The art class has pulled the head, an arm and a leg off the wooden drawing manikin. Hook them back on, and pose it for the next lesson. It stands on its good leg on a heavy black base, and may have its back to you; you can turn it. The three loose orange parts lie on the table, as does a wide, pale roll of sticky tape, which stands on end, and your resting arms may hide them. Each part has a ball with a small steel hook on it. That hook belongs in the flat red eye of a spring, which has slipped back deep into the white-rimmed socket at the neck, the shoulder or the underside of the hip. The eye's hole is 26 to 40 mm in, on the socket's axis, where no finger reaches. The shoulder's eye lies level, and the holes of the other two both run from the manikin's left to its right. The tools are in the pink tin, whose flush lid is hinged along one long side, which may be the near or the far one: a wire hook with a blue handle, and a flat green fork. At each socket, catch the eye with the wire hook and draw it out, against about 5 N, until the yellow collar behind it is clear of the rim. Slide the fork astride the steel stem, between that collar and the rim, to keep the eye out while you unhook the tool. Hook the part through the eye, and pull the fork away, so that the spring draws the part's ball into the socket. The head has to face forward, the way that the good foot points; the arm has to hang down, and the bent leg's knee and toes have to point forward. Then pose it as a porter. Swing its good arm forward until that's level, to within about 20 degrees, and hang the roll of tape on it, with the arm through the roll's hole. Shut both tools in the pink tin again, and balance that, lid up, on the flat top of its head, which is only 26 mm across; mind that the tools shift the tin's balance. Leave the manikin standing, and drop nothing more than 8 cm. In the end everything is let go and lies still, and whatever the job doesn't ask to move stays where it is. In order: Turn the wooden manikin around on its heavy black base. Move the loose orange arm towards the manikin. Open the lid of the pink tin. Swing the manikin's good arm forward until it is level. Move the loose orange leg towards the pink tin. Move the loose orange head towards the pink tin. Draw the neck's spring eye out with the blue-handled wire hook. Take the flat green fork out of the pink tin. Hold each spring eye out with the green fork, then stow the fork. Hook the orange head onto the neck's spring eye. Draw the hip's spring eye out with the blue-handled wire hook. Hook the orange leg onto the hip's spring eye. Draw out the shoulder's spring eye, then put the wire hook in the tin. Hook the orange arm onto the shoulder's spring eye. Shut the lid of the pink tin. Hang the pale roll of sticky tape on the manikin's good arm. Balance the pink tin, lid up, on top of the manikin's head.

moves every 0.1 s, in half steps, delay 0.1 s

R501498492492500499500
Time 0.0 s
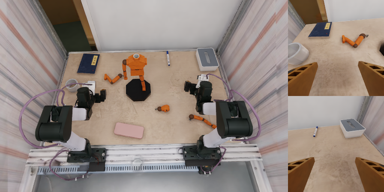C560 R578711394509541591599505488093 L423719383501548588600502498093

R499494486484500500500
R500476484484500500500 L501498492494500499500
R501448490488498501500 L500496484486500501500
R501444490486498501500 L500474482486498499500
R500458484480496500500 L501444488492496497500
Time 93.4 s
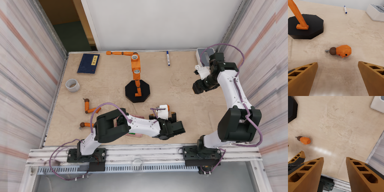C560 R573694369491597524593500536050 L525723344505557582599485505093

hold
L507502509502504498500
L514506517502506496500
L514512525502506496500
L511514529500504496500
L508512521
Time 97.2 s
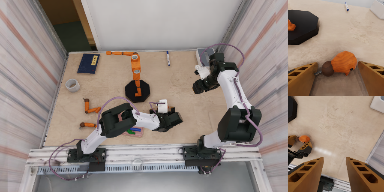C560 R573694369491597524593500536050 L526732357505557582599486504093

hold
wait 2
L503494492
L502490484500502498500
L502486480
L500484478502504498500
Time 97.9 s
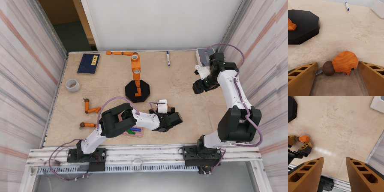C560 R573694369491597524593500536050 L526732357504557582599486505093

L498480476502506498500
L499476470502508498500
L499472468502508496500
L499466468503508494500
L495466473503500494500
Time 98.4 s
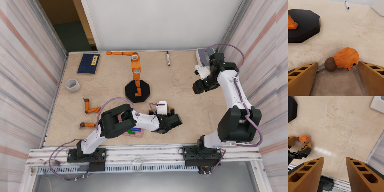C560 R573694369491597524593500536050 L525732354504557582599488503093

L492468477502490496500
L494470481502486496500
L497468486504486496500
L499472488506486497500
L495480487506486501500
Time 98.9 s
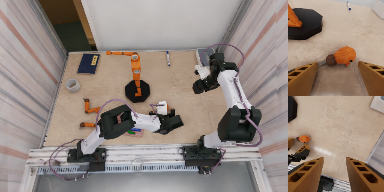C560 R573694369491597524593500536050 L525729352502559581598484510093

L493488487506484503500
L493496487506484505500
L489504487505486509500
L487504487505486509500
L487500487505488509500
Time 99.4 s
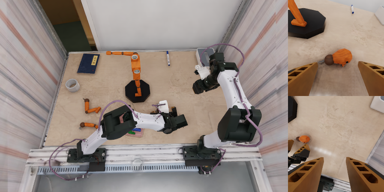C560 R573694369491597524593500536050 L526728352495559581596482519093

L489496487507488509500
L489496487507488509500
L491498487507488509500
L489498487505488511500
L487498487505488511500
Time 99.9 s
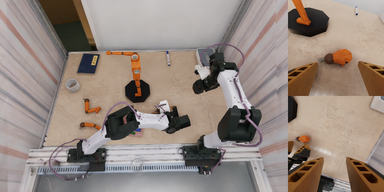C560 R573694369491597524593500536050 L527727352490559580595481526093

L487498487507490511500
L489498487507490511500
L491500487507492511500
L493500487507494509500
L493498487507498509500
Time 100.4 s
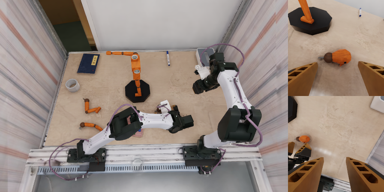C560 R573694369491597524593500536050 L528727352484559579592480534093

L497498490507500509500
L496500496507500511500
L492504501507498511500
L488506499507500513500
L486506501505500513500
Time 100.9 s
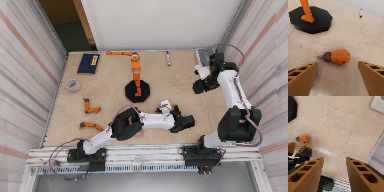C560 R573694369491597524593500536050 L529727352483559579591479536093

L485506505505500513500
L485506509505498511500
L485510509505498511500
L485508507505498511500
L485506507507498511500
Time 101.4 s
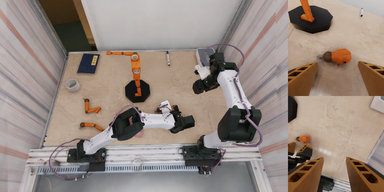C560 R573694369491597524593500536050 L528728352482559578591480536093

L487502505507500511500
L487500505507500511500
L486500503505500511500
L486500503505500511500
L488500503505500509500
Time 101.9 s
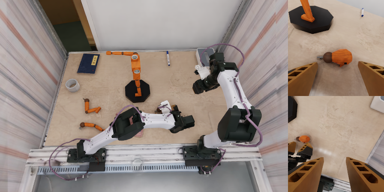C560 R573694369491597524593500536050 L528728353480558579591481536093

L492500503503500506500
L494500501
L496502500
hold
hold
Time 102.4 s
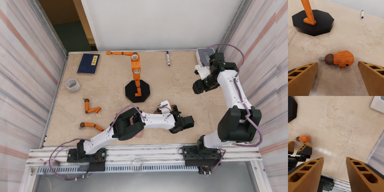C560 R573694369491597524593500536050 L527728353479556580592483536093

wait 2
L498504502
L496506504
L495506506500498502500
L495508508
L495510508
L497506508
L497502506
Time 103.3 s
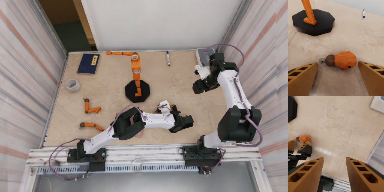C560 R573694369491597524593500536050 L526729354478556579592484537093

L498502504500498500500
hold
hold
hold
hold
